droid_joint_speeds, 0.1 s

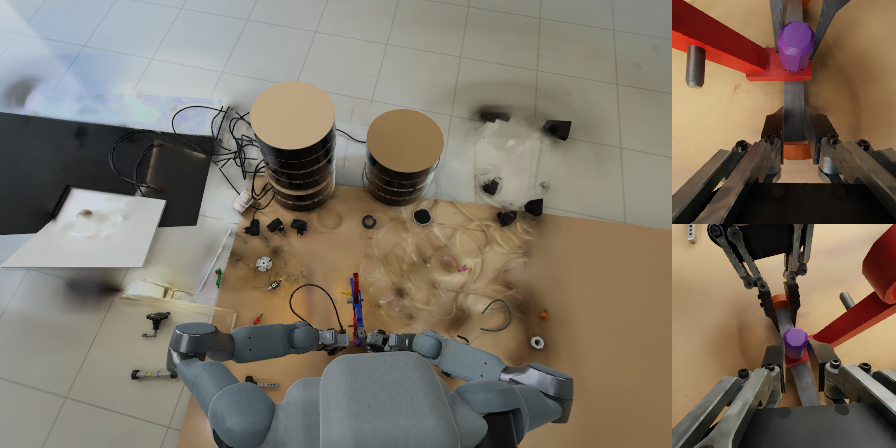R joints -56 43 -38 89 13 -2 -17, 223 -33 54, 16 69 -70, 97 -23 -1, 21. L joints 24 -52 78 -87 -27 16 9, 224 13 17, 0 -51 -86, -100 0 0, 18. Camera 66 52 1517, 40 -2 -92, -5 -100 0

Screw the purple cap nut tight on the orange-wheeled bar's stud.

[-0.37, 0.05, 0.14, 0.12, 0.25, -0.07, 0.60, 1.00, 0.01, 0.01, 0.00, -0.01, 0.00, 0.00, 0.01, 1.00]
